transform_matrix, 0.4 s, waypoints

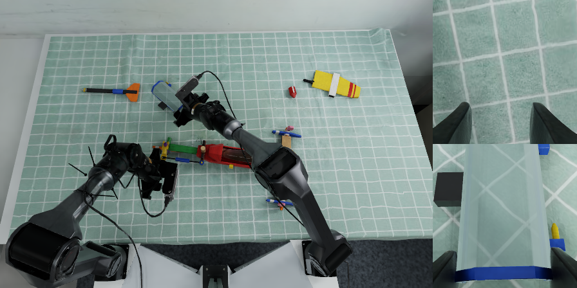R 486 108 31, 50 48 -71, 73 -69 5, 58. L 217 157 75, -5 -21 -98, -99 16 1, 37. Camera 6 0 928, 36 -1 -93, -2 -100 0
right matrix: 0.468 0.726 0.505 0.486 0.543 -0.687 0.484 0.108 0.698 0.047 -0.715 0.031; gripper: 0.058
left matrix: -0.159 -0.986 -0.046 0.217 -0.963 0.165 -0.214 0.157 0.218 0.010 -0.976 0.075; gripper: 0.037

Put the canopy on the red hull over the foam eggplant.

right matrix: 0.492 0.635 0.596 0.455 0.280 -0.763 0.582 0.099 0.824 -0.119 -0.553 0.121; gripper: 0.045
left matrix: 0.197 -0.980 -0.005 0.243 -0.949 -0.189 -0.251 0.149 0.245 0.054 -0.968 0.097
